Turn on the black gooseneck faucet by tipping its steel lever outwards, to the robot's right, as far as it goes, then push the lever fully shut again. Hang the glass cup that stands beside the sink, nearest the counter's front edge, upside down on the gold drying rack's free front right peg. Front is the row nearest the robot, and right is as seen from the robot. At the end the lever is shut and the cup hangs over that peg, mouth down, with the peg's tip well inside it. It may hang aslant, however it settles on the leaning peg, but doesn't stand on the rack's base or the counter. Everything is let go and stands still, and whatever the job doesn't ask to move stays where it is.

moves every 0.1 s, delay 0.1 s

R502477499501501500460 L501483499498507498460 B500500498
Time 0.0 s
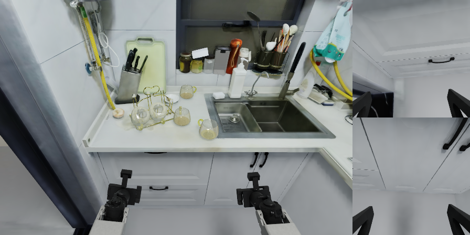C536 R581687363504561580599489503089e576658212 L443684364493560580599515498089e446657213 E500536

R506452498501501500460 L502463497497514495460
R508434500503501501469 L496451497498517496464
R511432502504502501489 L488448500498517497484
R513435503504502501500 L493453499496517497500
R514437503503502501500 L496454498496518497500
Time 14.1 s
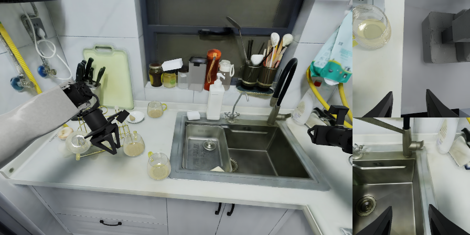C536 R635611379512550586599500487043e660601230 L449612354545585475494475403039e376578272 E500536

B513484503
B513484503
B512484502
B512484502
B512484502
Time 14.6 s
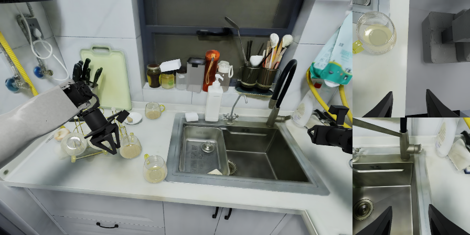C536 R635611379512550586599500486043e659602230 L449612355545585475494475403039e376578273 E500536

B512484502
B513484502
B513484502
B513484503
B513484503
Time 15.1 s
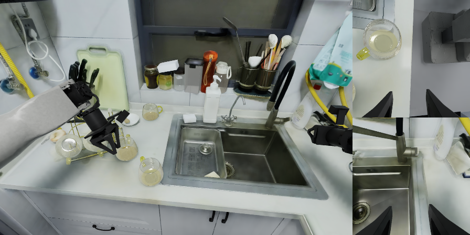C535 R635611383511550586599500487043e660602235 L449612358546585475495475403039e376578275 E500536

B512484502
B512484502
B512484502
B512483502
B513483503
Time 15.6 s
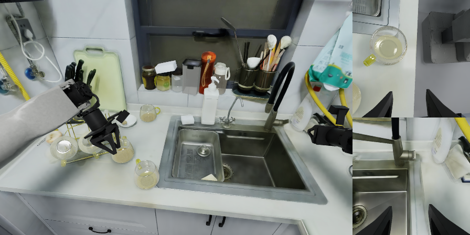C535 R636609379512550586599500486043e660600230 L450610355545585474494475404039e376576273 E500536

B513483502
B513484502
B513484502
B509488502
B506492501
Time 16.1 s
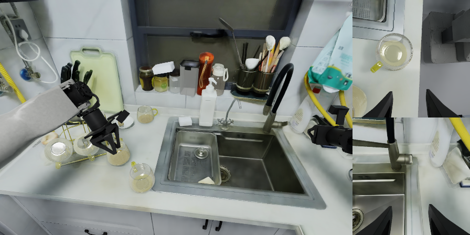C536 R636611381511550586599500487043e661602232 L450612356546585475495475403039e377578273 E500536

B503495501
hold
hold
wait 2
R501509513499500501500
R502515527498500501500
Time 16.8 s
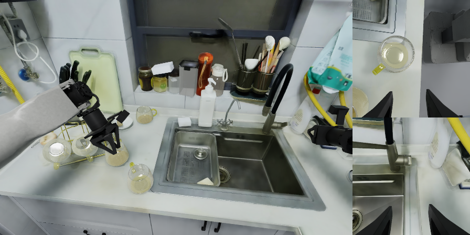C535 R637608381513551585599499486043e659599233 L451609356545585474493475404039e377575275 E500536

R503515532498500501500
R500513533498500501500
R501513534498500501500
R502510533499500501500e487504529
R502513532498500501500e487501529
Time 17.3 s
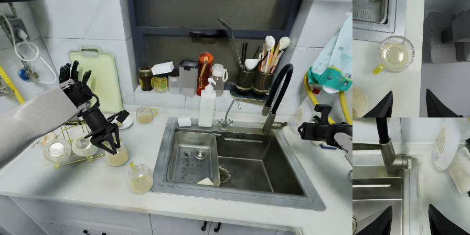C535 R638618396512555583599500486043e652604246 L451609356545585474493475404039e377575275 E500536

R502514533498499501500
R505510532499501501500
R501513532498500501500
R499518532497499501500
R499515526497500502500
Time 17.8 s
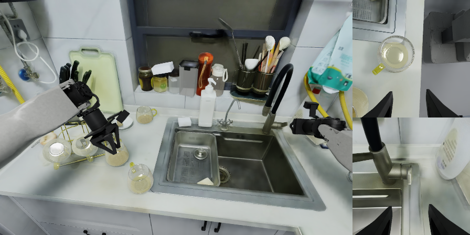C535 R640625410512558581599499486043e646604258 L451609356545585474493475404039e377575275 E500536

R501514526497500501500
R500516529497499501500e484493529
R503516528497501501500e484491529
R501511525498500501500
R499503517
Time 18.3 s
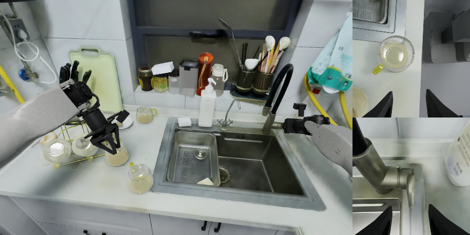C535 R642635422511564576599499486043e638602271 L451609356545585474493475404039e377575275 E500536

R500503514499500501500
R500508512
R503508508
R498504504500500500463
R497502502500500500463
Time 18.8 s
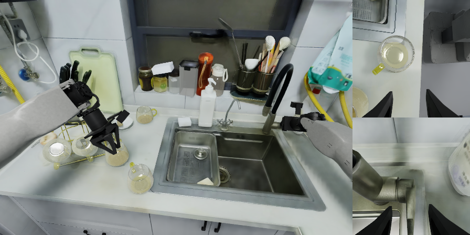C535 R642637427510565575599500486029e634601277 L451609356545585474493475404039e377575275 E500536

R498501501500500500477
R496501501
R496501501
R497501501
R500501501500496504490
R503502502501493507490
R505502502501491509490
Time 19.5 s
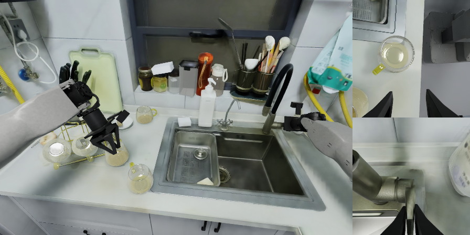C535 R643637427507565575599502489011e634600278 L451609356545585474493475404039e377575275 E500536

R507503501501492508490
R507503501501494507490
R507503501501494506490
R508503501501494507490
R506502501501495505490
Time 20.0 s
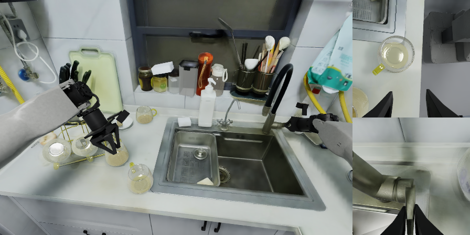C535 R645638428487564576599516503011e635596279 L451609356545585474493475404039e377575275 E500536

R507502501501497503490
R506502501501498503490
R505501501
R504501501
R503502501
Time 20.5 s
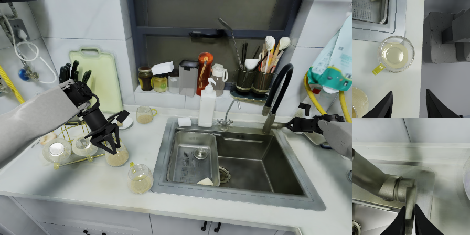C535 R646638428478562576597522509011e635594281 L451609356545585474493475404039e377575275 E500536

R504502501
R503502500
R503502501
R503502501
R503502501
R503502501
R503502501
R503501501
R503502501
R503501501
R505502500
R508502500
R507502500
R507502500
R507502500
R507502500
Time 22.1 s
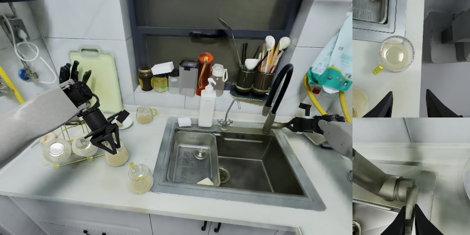C535 R646638428477562576597523510011e635595281 L451609356545585474493475404039e377575275 E500536

R507502500
R507502500
R507502500
R507502500
R507502500
R507502500
R507502500
R506502500
R507502500
R501501500499506495490
R496499499499510490490
R492498499499512488490
R489499499500509490490
R489500499500507492490
R491501500500503495490
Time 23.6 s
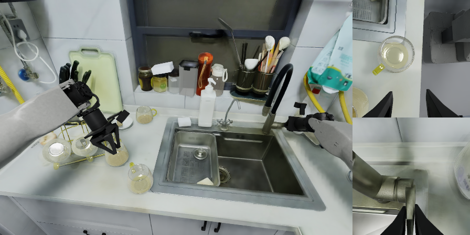C535 R644637427501565576599507493011e635598278 L451609356545585474493475404039e377575275 E500536

R491502500500503496490
R490501501500504496490
R488500501500505495490
R488501501500502497490
R488502501500502497490e499500502
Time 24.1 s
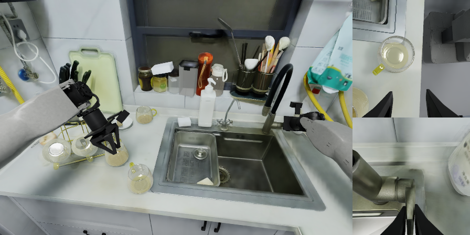C535 R643637427512566575599499485011e634600278 L451609356545585474493475404039e377575275 E500536

R489502501500502497490e499500502
R489500501
R490501501
R490502501
R490502501
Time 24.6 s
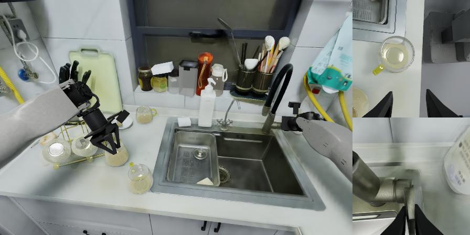C535 R642637427518565574598495481011e633600278 L451609356545585474493475404039e377575275 E500536

R490502501
R490501501
R491502501
R492501501
R492501501
R493501501
R494501501
R494501501
R494501501
R494501501
R494501501
R494501501
R494501501
R494501501
R494501501
R494501501
R499501500500499501515 L505509497
R504501499500499501515 L510517494
R503499498500499501532 L513523491
R507499496500501500520 L513524490e498499498
R509492488500502499510 L512524490e497497499
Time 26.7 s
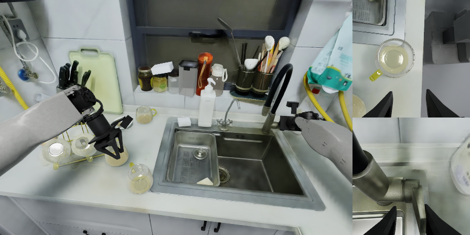C535 R639636428514565575599497484038e634600278 L454615354545585474493475403039e377577274 E500536

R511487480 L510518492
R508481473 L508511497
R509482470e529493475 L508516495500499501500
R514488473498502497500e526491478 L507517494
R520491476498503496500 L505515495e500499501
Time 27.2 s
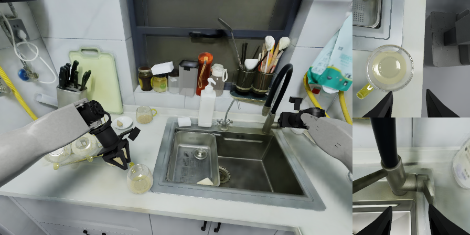C535 R632626420510564576599501487044e640600271 L459623351545586475493475403039e377577273 E500536

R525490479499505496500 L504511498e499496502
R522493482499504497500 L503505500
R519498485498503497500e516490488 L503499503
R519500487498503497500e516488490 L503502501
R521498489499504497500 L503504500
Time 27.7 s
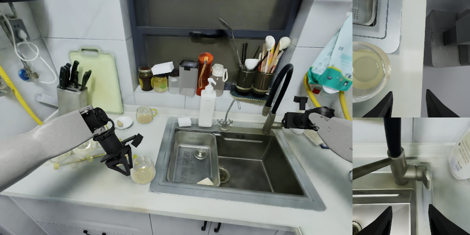C535 R631624411510566574599499488044e647597265 L461628349544586474494474404039e377577273 E500536

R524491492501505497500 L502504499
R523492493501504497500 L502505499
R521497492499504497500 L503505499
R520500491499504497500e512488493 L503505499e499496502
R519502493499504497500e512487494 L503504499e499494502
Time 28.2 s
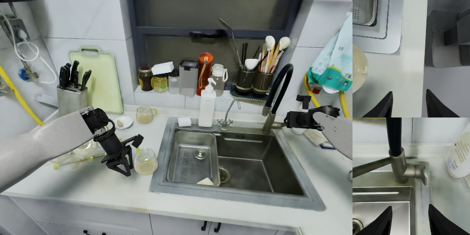C535 R631619409510565576599500487044e650594263 L461630348545586474494473404039e377577273 E500536

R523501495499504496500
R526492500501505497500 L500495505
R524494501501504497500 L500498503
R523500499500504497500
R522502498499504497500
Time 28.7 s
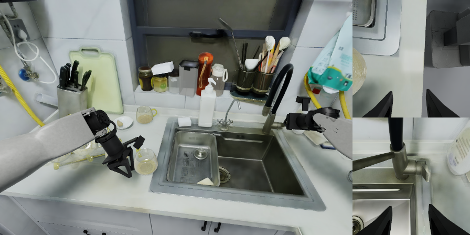C535 R632619408511565575599499486044e652592262 L462630349544586474494474404039e377575274 E500536

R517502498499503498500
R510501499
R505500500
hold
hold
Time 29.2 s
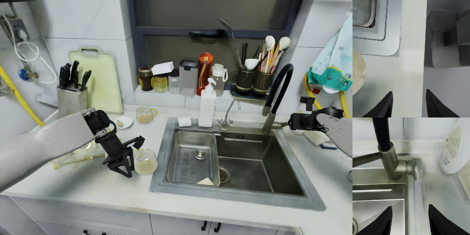C535 R636619407514565575599498484044e652591261 L462630349544586474494474404039e377575275 E500536

R501502500
R500502500
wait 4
R500502500
hold
L502497514500499500500
L504494528500498500500
L506495535
L508497531500499500500
L507499524
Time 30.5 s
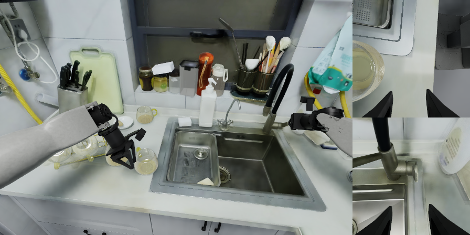C535 R636619407514565574599497484044e652591261 L463628358546585475496473404039e381575279 E500536

L503501513
L501503510
L500505511500499501500
L500505512e506495508
L503504510e505494508
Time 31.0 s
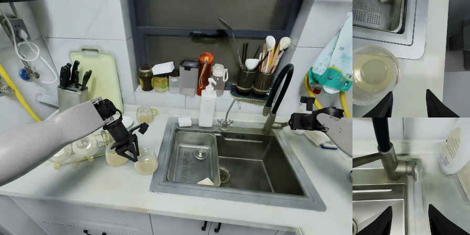C535 R636619407514565574599497484044e652591261 L464630365545586475498473404039e386576285 E500536

L503499510
L503497511
L502500509
L502503507
L502502504
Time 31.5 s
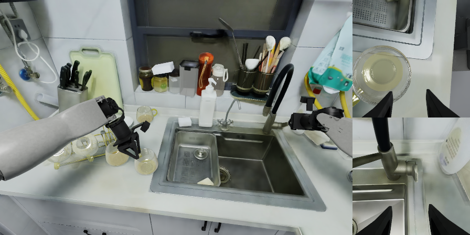C535 R636619407514565574599497484044e652591261 L465630369545586476498474404039e388574288 E500536

L501502501
L501501500e499496501
Le499496500
hold
L500498502
